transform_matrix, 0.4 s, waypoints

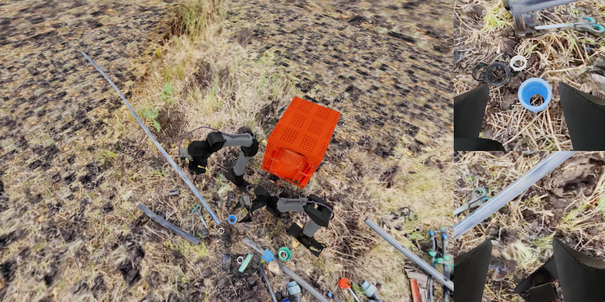R 230 -390 304, 44 -38 -81, -64 -77 2, 68. L 216 -83 123, 88 -40 -25, -42 -91 -2, 77. Camera 557 176 1324, -42 -42 -81, -71 70 0
right matrix: 0.634 -0.637 0.439 0.230 -0.512 -0.771 -0.379 -0.390 0.580 0.016 -0.815 0.304; gripper: 0.068
left matrix: 0.223 -0.417 0.881 0.216 -0.123 -0.909 -0.399 -0.083 0.967 -0.019 -0.254 0.123; gripper: 0.077

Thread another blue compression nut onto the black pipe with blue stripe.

right matrix: 0.635 -0.637 0.438 0.230 -0.512 -0.771 -0.379 -0.390 0.579 0.016 -0.815 0.304
left matrix: 0.178 -0.399 0.899 0.211 -0.016 -0.915 -0.403 -0.091 0.984 0.058 -0.169 0.089; gripper: 0.078
